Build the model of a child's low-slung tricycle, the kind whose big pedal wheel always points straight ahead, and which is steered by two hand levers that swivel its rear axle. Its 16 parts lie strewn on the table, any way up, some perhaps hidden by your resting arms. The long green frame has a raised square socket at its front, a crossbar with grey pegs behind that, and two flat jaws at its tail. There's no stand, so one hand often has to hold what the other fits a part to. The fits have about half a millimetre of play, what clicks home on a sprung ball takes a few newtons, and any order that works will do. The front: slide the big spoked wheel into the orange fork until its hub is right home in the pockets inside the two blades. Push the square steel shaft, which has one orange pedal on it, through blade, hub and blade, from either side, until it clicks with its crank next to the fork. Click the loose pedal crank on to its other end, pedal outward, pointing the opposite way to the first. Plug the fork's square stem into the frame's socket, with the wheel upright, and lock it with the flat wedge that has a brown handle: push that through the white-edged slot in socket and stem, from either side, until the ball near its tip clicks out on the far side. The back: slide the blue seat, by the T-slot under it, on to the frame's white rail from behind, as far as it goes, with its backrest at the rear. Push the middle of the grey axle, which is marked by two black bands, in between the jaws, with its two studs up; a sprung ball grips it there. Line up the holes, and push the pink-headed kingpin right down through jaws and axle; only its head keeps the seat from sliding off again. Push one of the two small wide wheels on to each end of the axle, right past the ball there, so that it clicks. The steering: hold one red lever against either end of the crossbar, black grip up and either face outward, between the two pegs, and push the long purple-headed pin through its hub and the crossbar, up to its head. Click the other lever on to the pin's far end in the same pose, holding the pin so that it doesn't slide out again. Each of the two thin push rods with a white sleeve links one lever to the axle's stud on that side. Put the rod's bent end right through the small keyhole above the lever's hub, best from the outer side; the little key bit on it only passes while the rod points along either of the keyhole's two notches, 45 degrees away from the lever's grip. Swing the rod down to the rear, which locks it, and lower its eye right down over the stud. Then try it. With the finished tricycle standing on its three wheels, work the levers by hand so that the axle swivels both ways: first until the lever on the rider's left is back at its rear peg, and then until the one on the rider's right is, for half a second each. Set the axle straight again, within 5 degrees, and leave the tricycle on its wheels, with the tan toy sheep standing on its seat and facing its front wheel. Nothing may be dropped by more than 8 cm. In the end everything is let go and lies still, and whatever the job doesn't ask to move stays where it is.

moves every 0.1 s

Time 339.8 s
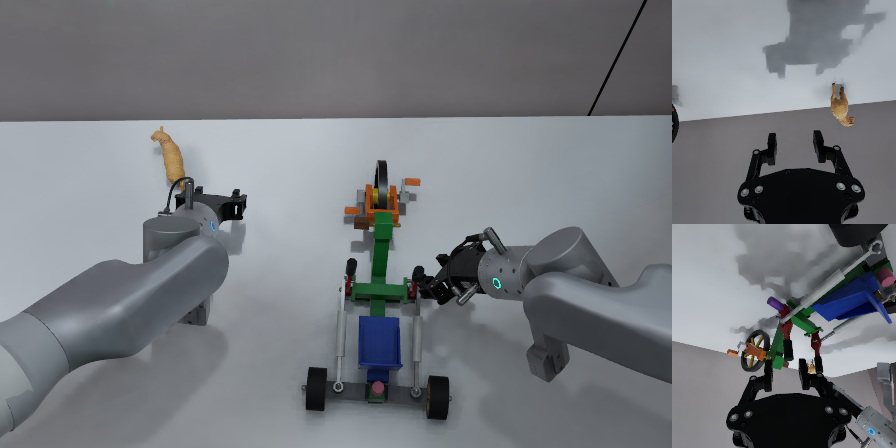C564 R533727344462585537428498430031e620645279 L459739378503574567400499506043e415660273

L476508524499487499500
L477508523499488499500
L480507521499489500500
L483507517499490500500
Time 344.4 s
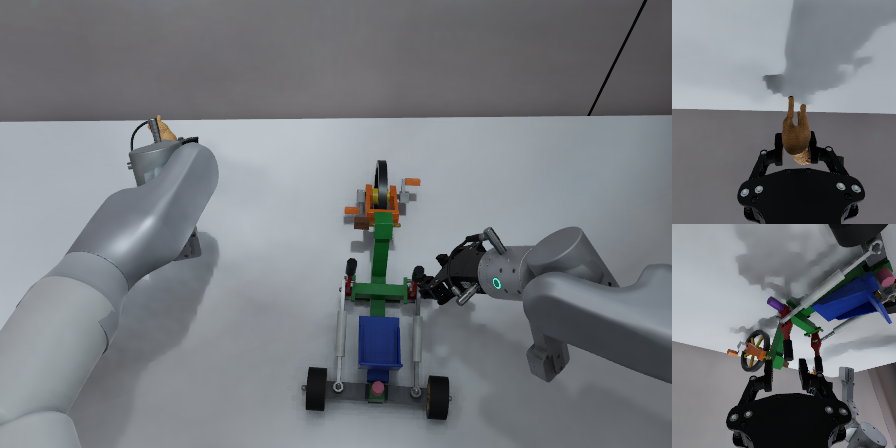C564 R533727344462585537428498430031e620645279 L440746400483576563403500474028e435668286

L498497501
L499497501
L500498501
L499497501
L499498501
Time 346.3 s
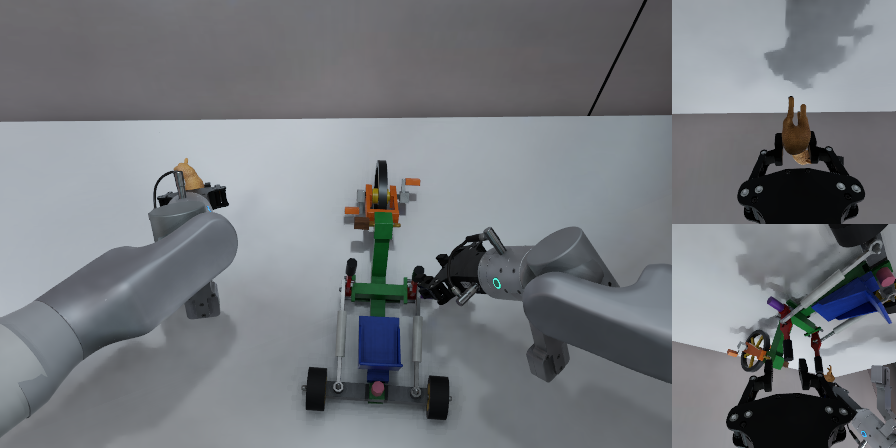C564 R533727344462585537428498430031e620645279 L454738376488576564401499483028e417660275

L518492472501504500490
L519493472500504500490
L521493471500504500490
L520493474500504500490
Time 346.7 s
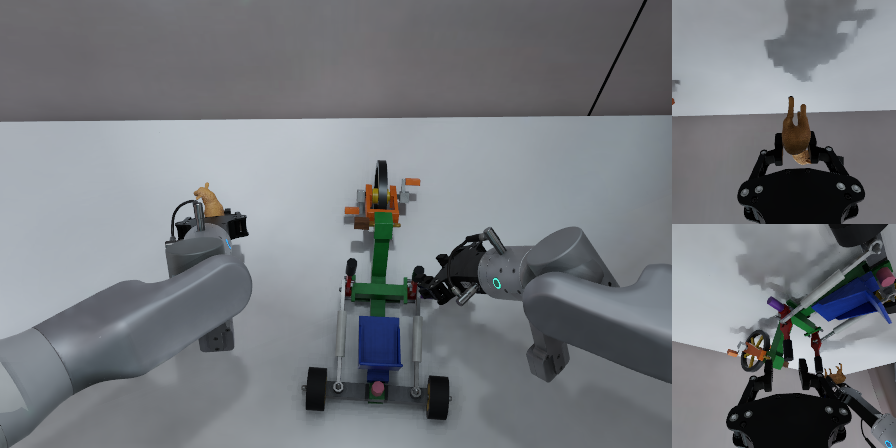C564 R533727344462585537428498430031e620645279 L462735365492576565401499488028e413659271

L521494473500505500490
L522493473500505500490e494503493
L522494474500504500490e495503495
L524496474500504500490
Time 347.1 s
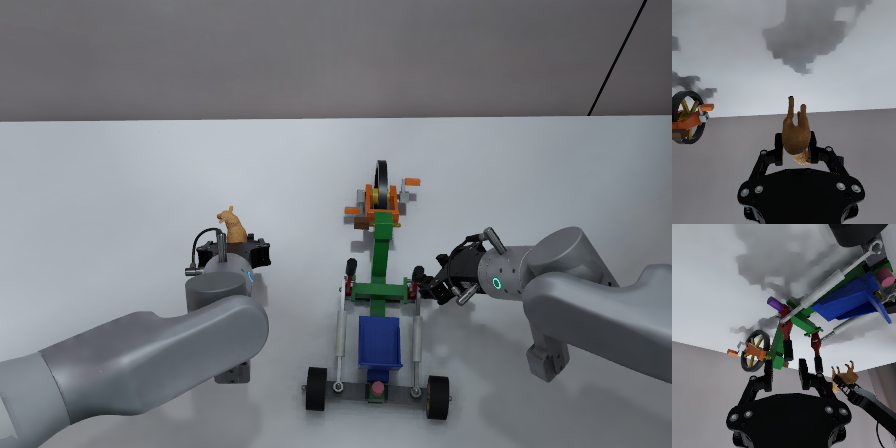C564 R533727344462585537428498430031e620645279 L470733354495576565400499494028e411659269

L525496474500505500490
L525495475500505500490
L526495477500505500490
L529495477500506500490
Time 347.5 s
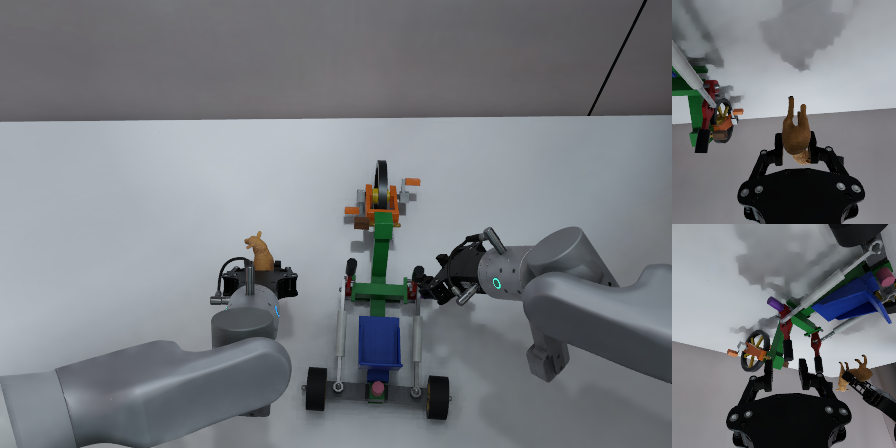C564 R533727344462585537428498430031e620645279 L480731344499576565400498501028e411659270

L529496478500506500490
L530497479500506500490
L533497479500507500490
L532498480500507500490e515490513
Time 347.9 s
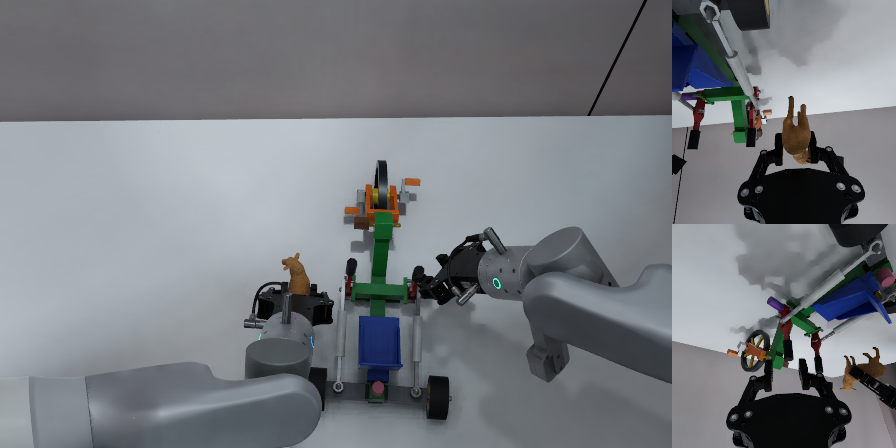C564 R533727344462585537428498430031e620645279 L491730336504576565400498509028e415658273

L533500483500507500490e519488516
L535499486500507500490
L534500487500507500490
L532503492500507500490
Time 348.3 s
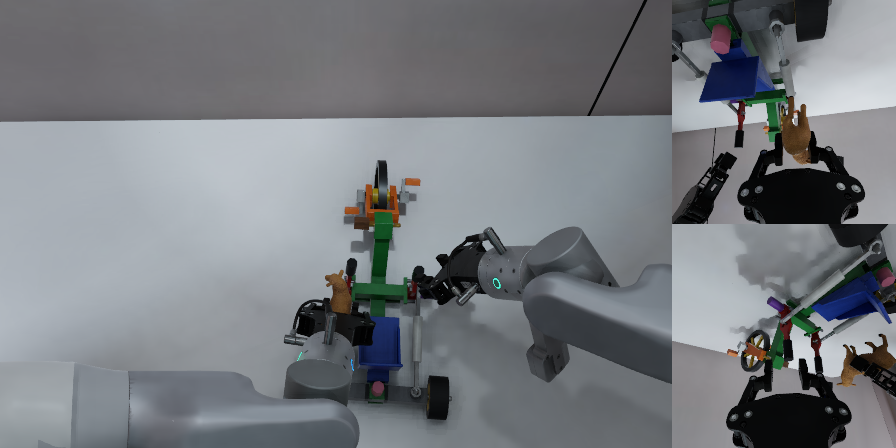C564 R533727344462585537428498430031e620645279 L504730331510576564402499518028e422655279

L529506496500506501490e524492515
L525506498500505501490e524490514
L520503499501504501490
L514506500
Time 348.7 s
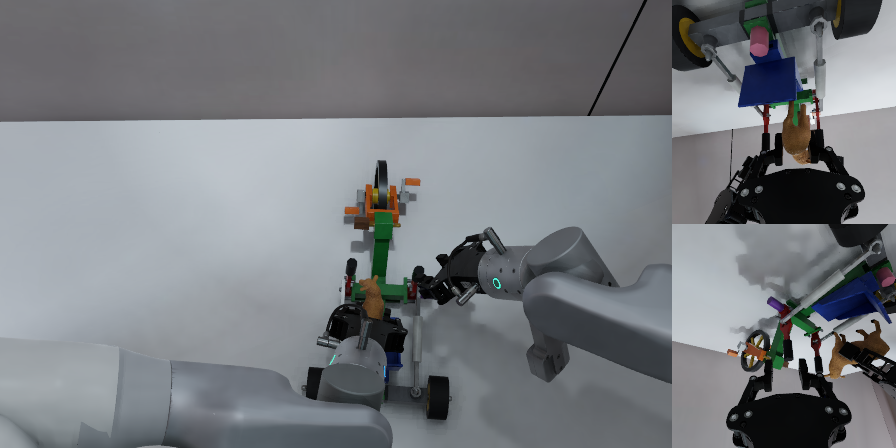C564 R533727344462585537428498430031e620645279 L513731331514576564403498523028e430653284

L510509500500502500490
L506510499e510494504
L505509500e510491504
L505506501500502501490
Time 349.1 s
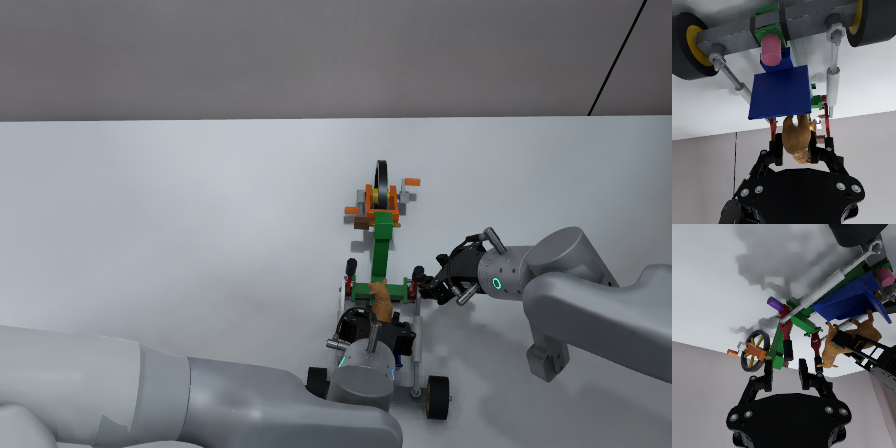C564 R533727344462585537428498430031e620645279 L516735331515576563403498525028e433652286

L503506500
L501507499
L500507499
L501505499e505495502
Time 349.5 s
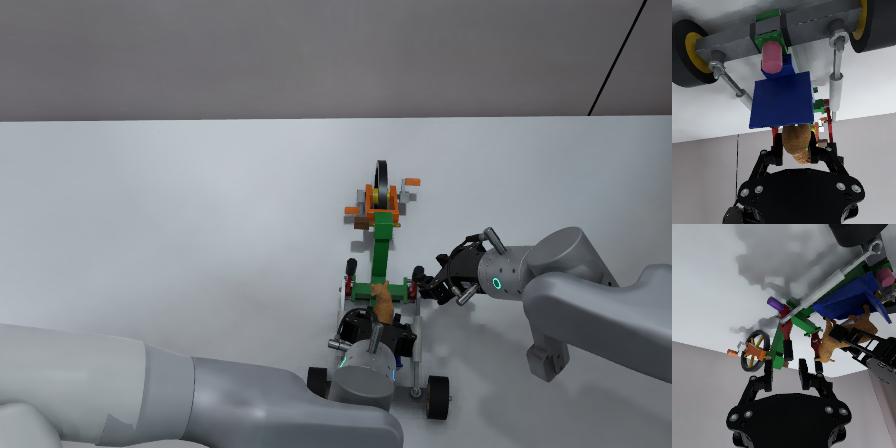C564 R533727344462585537428498430031e620645279 L516737331515576563403498526028e434652286

L501503499e505494501
hold
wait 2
L501501500
L500502500
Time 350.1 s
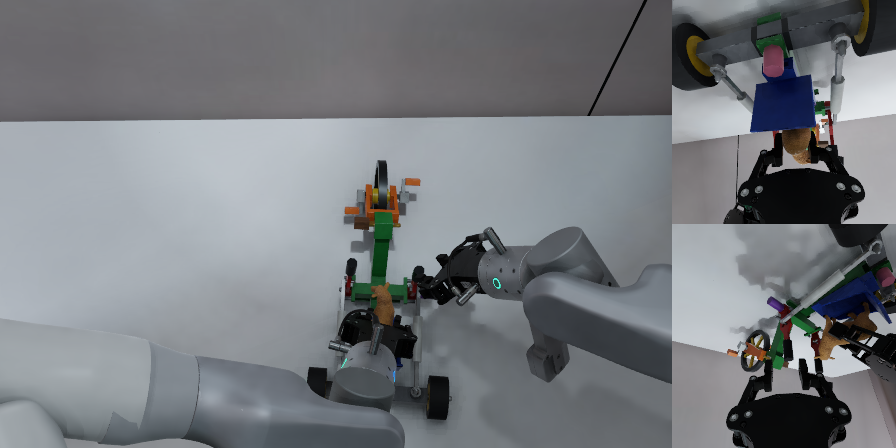C564 R533727344462585537428498430031e620645279 L516737331515576563403498526028e435651286

L500504501
L500505501499500500490
L500506501
L500506500e503495501
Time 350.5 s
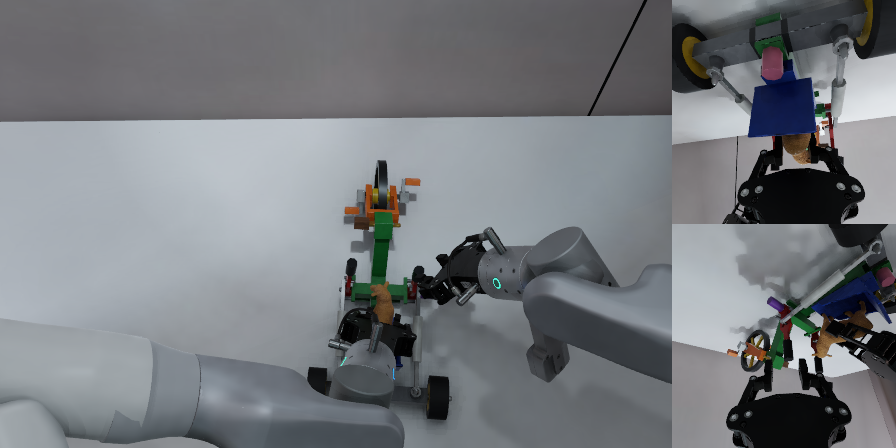C564 R533727344462585537428498430031e620645279 L516739332515577562403498526028e436652286

L500505499e504494501
L499503500
L499502501
L500502500
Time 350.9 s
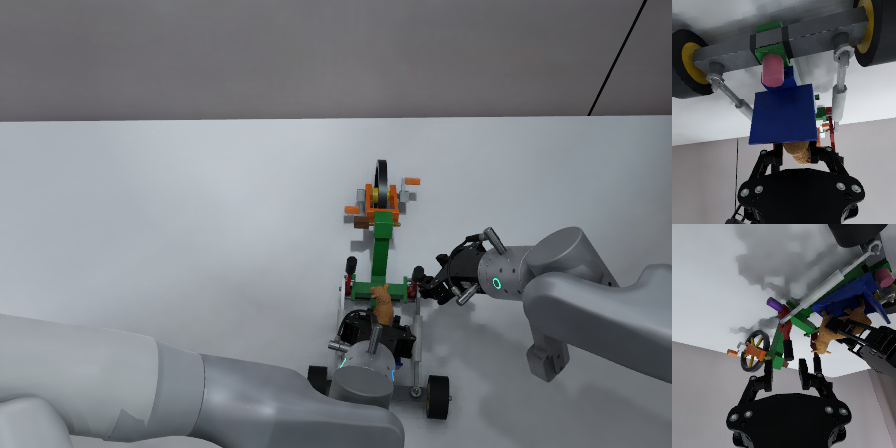C564 R533727344462585537428498430031e620645279 L516740332515577562403498526028e437651287

L500502499
L500502499
L499502499
L499502499
L499502499
L499502499
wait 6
L499501499499500500516
L499500499499500500516
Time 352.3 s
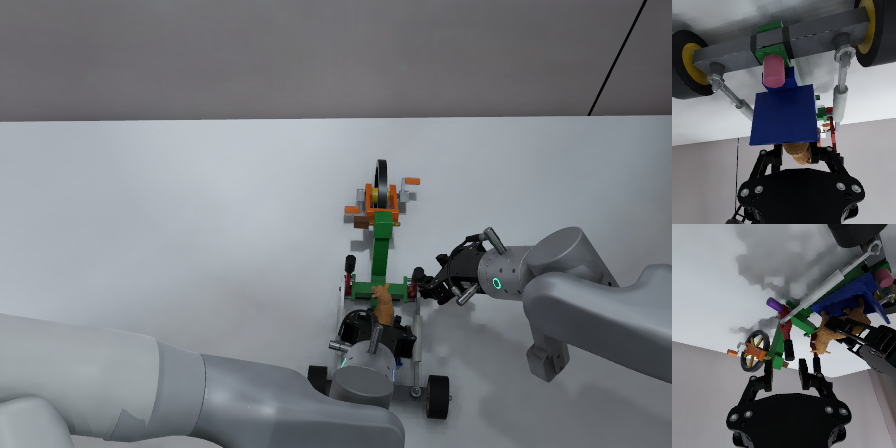C564 R533727344462585537428498430031e620645279 L516741331515577562404498526034e437651287

L499498497499500500513
L500492497
L499485492
L498479489
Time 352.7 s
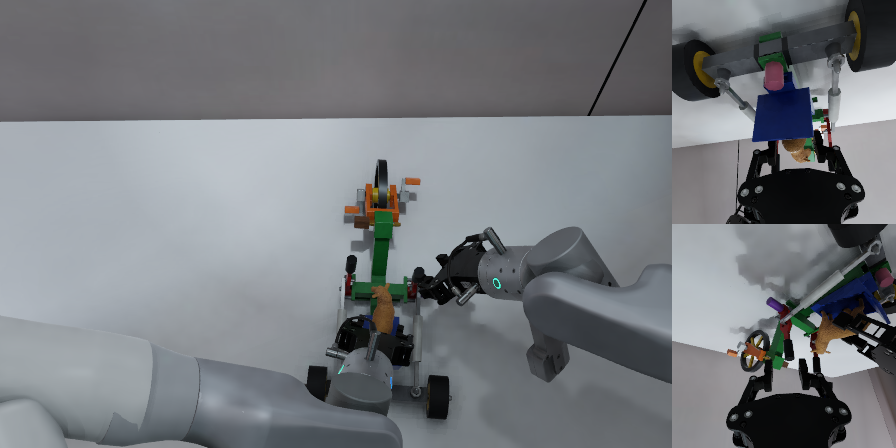C564 R533727344462585537428498430031e621645278 L515738328515578561404498526042e435649286

R510497500 L494476490
R519494500 L490476493e487479489
R529490502 L482480500e482479485
R533488501 L477483507
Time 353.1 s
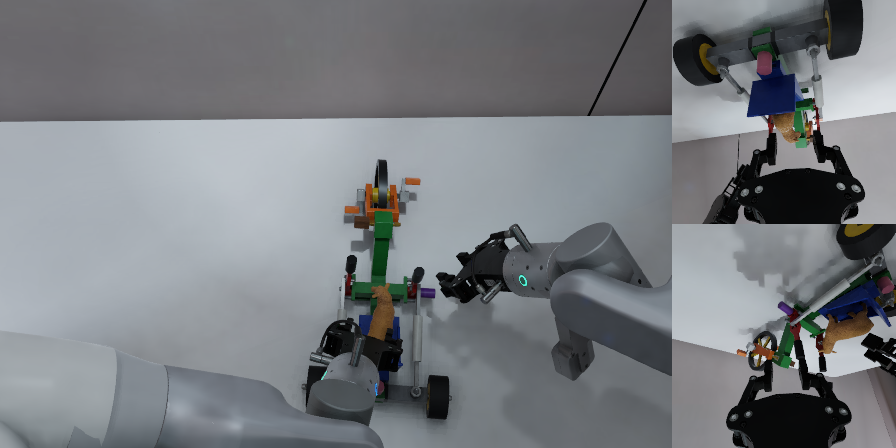C564 R541724343462585536429498430031e626644274 L510731325516578561404499527042e430643281

R535488501 L474485509
R535488501 L473486510
R535488501 L471486512
R534489501 L471486512
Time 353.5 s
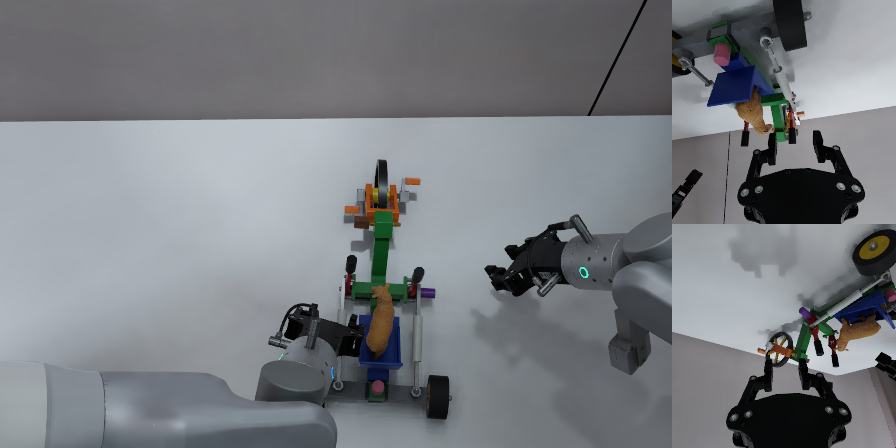C564 R553720344462585536429498430031e633643267 L501728328516578561404498527042e420641274

R521493500e512505487 L482490508
R513495500e508505492 L485491507
R509496500 L484491507
R510497501 L482490508
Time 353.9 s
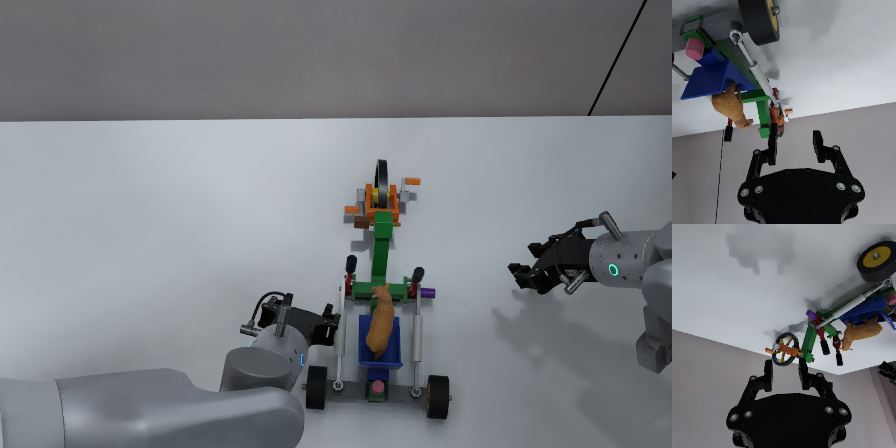C564 R560718343462585536429498430031e637645262 L492725331516578561404498527042e414640268

R509497501 L485491507
R509498501 L488492507
R507498501 L492494506e491506492
R504499501 L494494505e492507493
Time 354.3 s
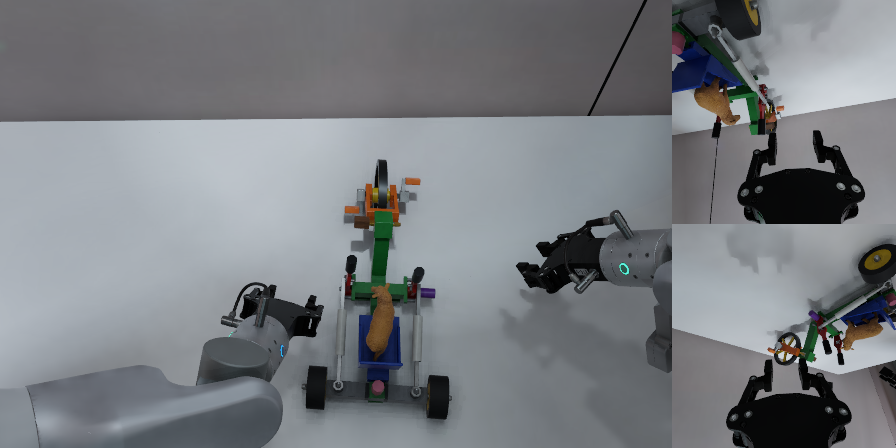C564 R562717343462585536429498430031e637645261 L488723332515578561404498526042e410641264

R503499501 L494495503
R503499501 L493495504
R502499501 L493495504
R502500501 L493494504
